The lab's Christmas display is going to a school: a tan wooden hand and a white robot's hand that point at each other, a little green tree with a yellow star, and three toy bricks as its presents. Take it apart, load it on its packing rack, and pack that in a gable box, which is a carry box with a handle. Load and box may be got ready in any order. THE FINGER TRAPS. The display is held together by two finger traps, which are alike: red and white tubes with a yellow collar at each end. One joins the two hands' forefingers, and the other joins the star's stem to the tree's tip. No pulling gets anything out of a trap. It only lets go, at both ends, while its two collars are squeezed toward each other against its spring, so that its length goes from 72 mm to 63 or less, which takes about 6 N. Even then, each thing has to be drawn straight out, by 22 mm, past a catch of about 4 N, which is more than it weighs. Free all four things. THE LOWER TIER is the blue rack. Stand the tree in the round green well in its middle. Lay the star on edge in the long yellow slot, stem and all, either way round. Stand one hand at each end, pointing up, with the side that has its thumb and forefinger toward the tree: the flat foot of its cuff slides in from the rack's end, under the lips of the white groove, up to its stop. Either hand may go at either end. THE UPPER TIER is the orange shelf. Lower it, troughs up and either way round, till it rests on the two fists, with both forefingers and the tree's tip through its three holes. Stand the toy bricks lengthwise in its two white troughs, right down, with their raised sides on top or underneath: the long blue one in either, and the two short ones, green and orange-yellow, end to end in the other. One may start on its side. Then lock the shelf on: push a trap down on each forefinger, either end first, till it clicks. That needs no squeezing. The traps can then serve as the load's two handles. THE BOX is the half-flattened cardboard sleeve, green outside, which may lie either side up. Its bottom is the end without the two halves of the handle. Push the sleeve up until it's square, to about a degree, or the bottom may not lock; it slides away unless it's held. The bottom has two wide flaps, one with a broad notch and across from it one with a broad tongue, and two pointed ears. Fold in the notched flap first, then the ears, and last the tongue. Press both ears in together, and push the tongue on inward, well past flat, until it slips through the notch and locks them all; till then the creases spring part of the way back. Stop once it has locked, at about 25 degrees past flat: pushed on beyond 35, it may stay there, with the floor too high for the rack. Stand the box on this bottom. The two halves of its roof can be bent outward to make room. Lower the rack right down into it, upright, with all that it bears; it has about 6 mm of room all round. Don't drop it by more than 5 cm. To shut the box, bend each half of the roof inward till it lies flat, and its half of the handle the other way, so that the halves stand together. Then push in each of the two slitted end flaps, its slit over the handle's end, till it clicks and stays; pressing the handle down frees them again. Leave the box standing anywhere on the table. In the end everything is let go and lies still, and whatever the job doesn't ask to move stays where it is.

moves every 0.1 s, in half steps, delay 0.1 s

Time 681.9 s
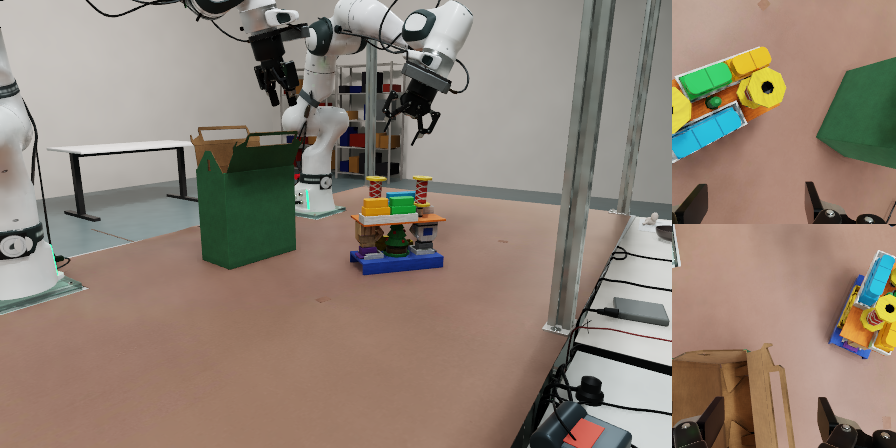C514 R466504556524595520563501423074e339435497 L537526563456590494411458520075e499448663

R578510474500510496500 L518474475488526488500e762590614
R579516473500514496500 L520474476488526488500e764592613
R583520471500516496500 L522476475487530487500e764596613
R592524467501520495500 L526476473484534486500e765598612
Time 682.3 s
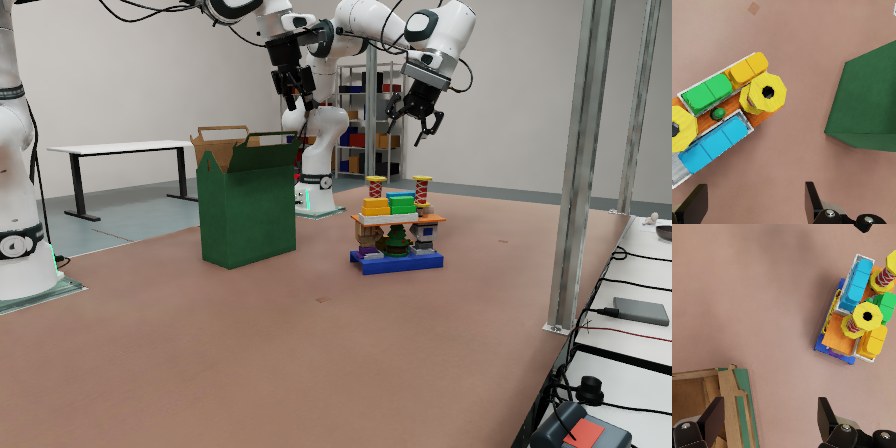C514 R477507553526595518559500419074e347437499 L539526560457590494414462533075e500450661

R574518471502514496500 L523474476488526488500e765596615
R577526469502516496500 L523474476488526488500e765598615
R580530465501518497500 L525474475487528487500e765600612
R588536463501522495500 L526474473484532486500e765602612
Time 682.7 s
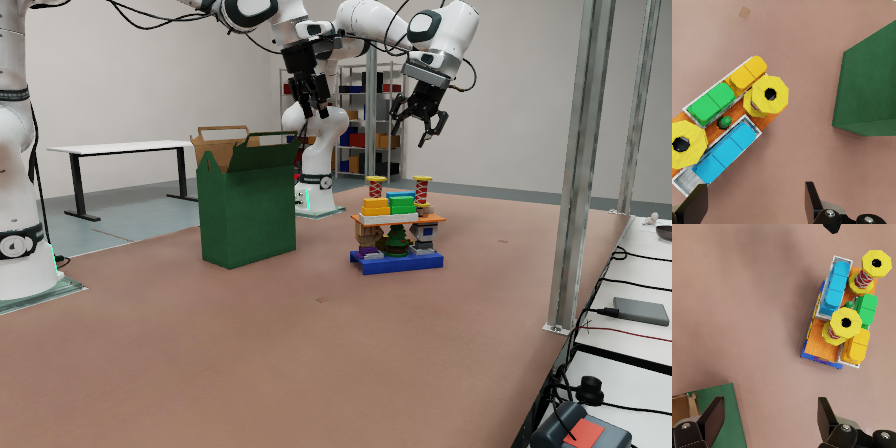C514 R487512549527595517552500414074e355440501 L541527558459591494418466546075e501452659

R573528470500518496500 L522474475488526488500e763600616
R576532468501520495500 L522474475487526487500e764602613
R578532466501520495500 L524474474487530487500e763604611
R586536461501524495500 L527474472484532486500e764606610
